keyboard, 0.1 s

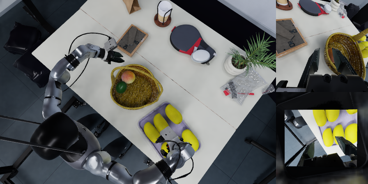R 132 916 5, -22 97 8, 82 14 55, 66. L -85 944 444, 83 56 2, 27 -38 -89, 32. Camera 1075, 0 96 27, 100 0 0

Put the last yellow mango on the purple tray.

R> x1 L> z2
